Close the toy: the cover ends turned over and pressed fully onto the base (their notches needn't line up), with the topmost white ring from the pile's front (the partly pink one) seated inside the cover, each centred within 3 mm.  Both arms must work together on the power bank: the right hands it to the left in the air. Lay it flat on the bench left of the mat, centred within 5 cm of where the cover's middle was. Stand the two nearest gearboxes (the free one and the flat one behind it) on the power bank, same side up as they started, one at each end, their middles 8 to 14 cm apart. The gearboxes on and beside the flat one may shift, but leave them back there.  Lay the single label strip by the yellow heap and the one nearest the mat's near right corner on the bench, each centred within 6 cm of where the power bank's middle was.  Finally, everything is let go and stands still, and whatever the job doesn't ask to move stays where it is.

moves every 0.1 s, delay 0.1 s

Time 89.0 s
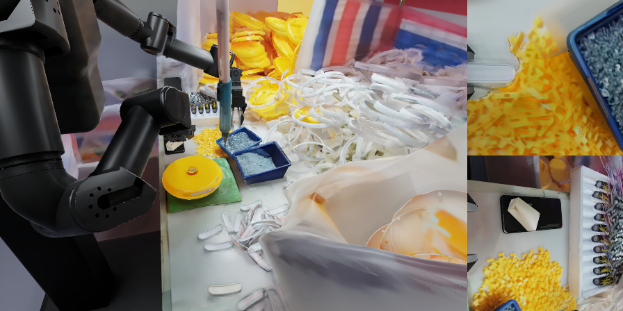C536 R457616439489569571599500515039e440574322 L502649511500595469400500498022e428558515

L500500500500500500491
L498492500500500500491
L497483499500500500492
L493475497
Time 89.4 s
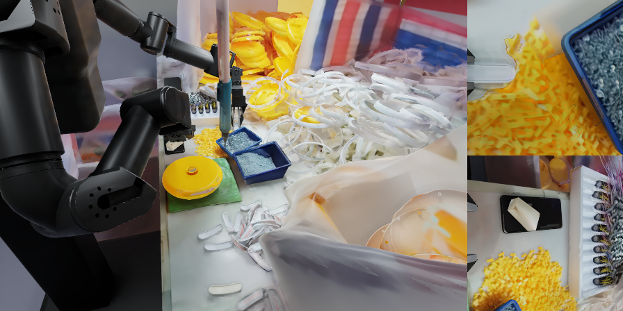C536 R457616439489569571599500515039e440574322 L502647511500595469400500499018e427558516

L489471494
L491482496
L495494500
L498500501
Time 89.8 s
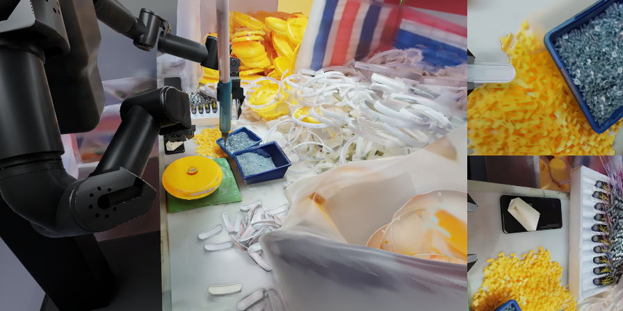C536 R457616439489569571599500515039e440574322 L500639509501595469400500499018e420557522

hold
hold
L488493492498499500490
L478487484496498500490
L471486482495498500490
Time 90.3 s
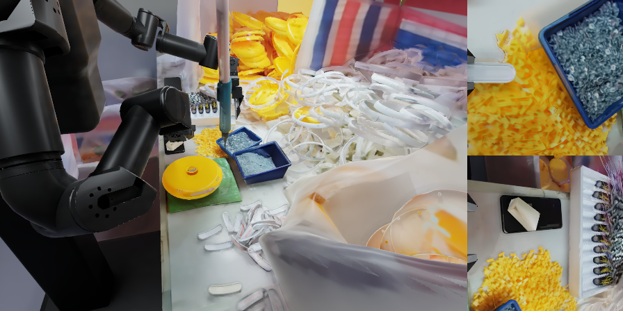C536 R457616439489569571599500515039e440574322 L498637507501594467400500497018e416556524

L470487482495498500490
L470486481496498500490
L471487481496499500490
L471489479495499500490
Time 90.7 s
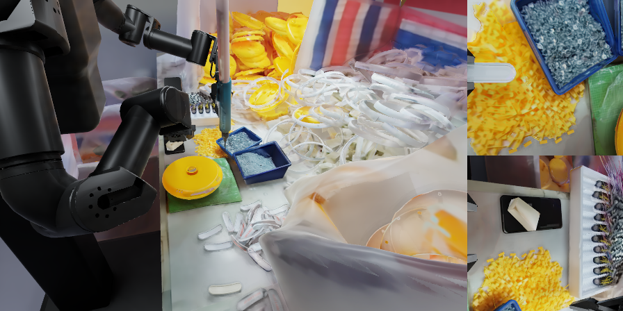C536 R457616439489569571599500515039e440574322 L487631499503592461400500494018e404554530

L470490479495498500490
L470491478496498500490
L471494477496498500490
L470496475495498500490
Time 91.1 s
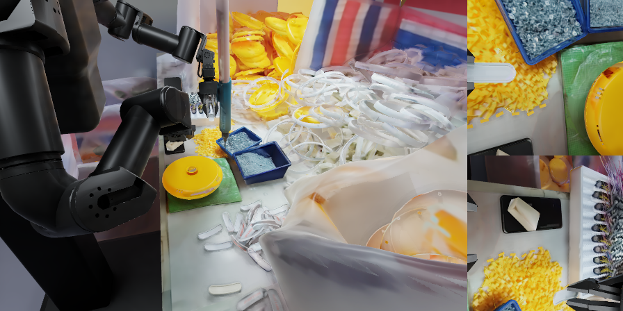C536 R457616439489569571599500515039e440574322 L476626490505589454400501491018e394550534

L470496476495498500490e477493503
L470497476496498500490e479493502
L471498474495498500490
L470498474495499501490
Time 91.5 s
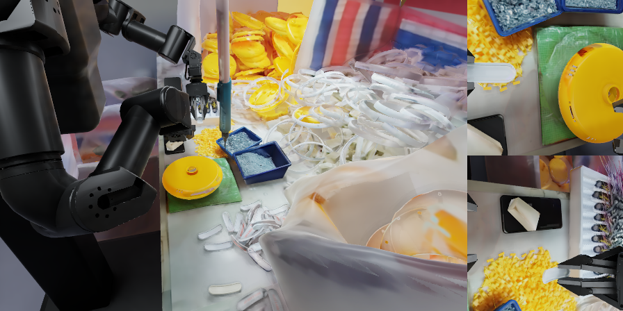C536 R457616439489569571599500515039e440574322 L466624480508585449401502487018e386546535

R499504505499500500500 L475499472496499501490
R499509510498500500500 L479500469497499501490
R499510512497500500500 L483499469497499500490
R500507508 L488499479
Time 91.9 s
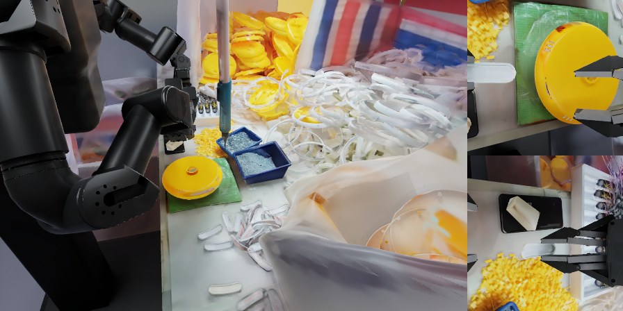C536 R457618442489571570599500515039e440575325 L458624469509583445401501485018e382545536

R500505507 L494501482
R500506506 L499501482
R499505506499500500500 L501500480
R500504505 L502499484
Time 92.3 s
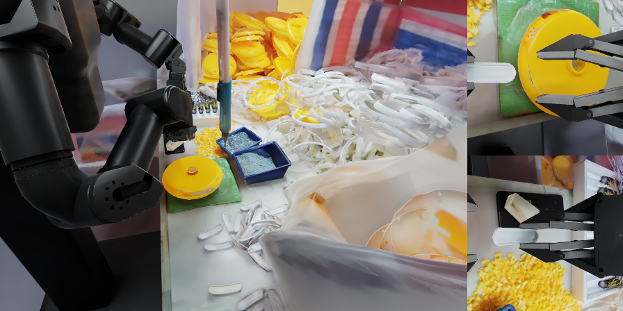C536 R457620445489572569599501515039e441576328 L455624462509582444401500485018e382548534

R500503504499500499500 L501499487
R500503503 L501499489
R499502503 L501500491
R500503502 L501500492
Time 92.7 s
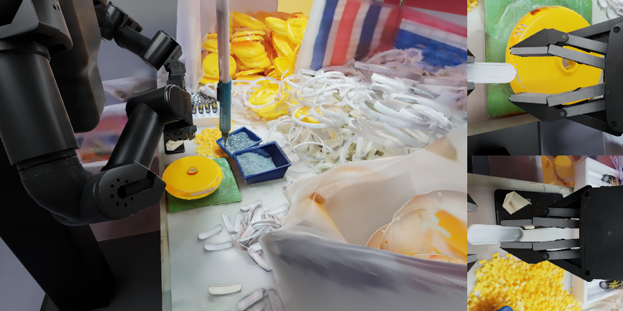C536 R457621446489572568599500515039e442577330 L455624458509582444401500485018e383551533

R500503502 L501499492
R500503502499500500500 L501499492
R500502502 L501499493
L501499496
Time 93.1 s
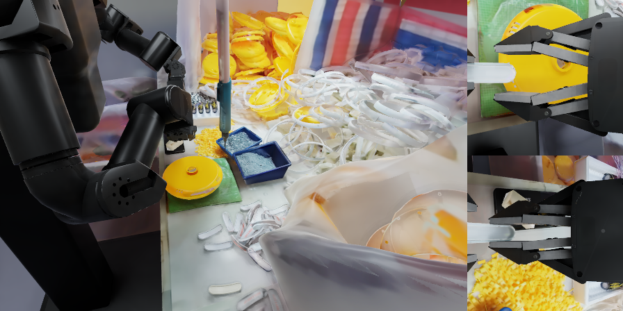C536 R457622447489573568599500515039e442578331 L455625455509582444401500485018e383553531

L501499498
hold
hold
R500500500499500500469
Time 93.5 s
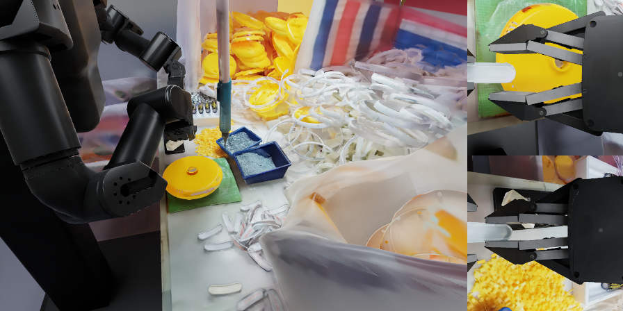C536 R457622447489573568599500515039e442578332 L455624455509582444401500485018e383553531

R500500500500500500469
R500499501500499500479
R500499500500500500491
R500499500500500500491
